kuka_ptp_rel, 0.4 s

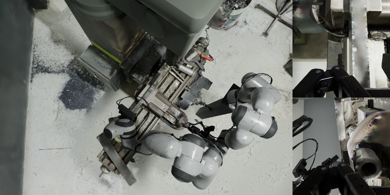R joints 86 44 13 -127 -86 80 89, 200 126 14, 100 0 0, 0 11 -99, 46. L joints 4 22 9 -113 -44 118 -50, 581 309 89, 0 -57 -82, -100 -1 0, 53. Camera 414 355 1410, 11 -14 -98, -79 -61 0

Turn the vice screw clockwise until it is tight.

R: PTP_REL {A1 -0.41, A2 -0.30, A3 0.45, A4 -0.39, A5 -0.41, A6 -0.30, A7 -43.37}
R: GRIP(46.3)
L: GRIP(53.9)
